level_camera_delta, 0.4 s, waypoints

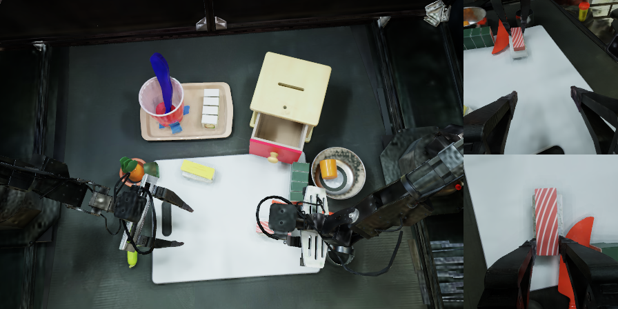R 104 832 103, -47 88 7, 10 -2 99, 23. L -111 796 105, 90 36 -24, -26 -1 -97, 62. Camera 882, -1 95 31, 100 1 0

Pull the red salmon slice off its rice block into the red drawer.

R441475479498511502483 L505510499503500512500
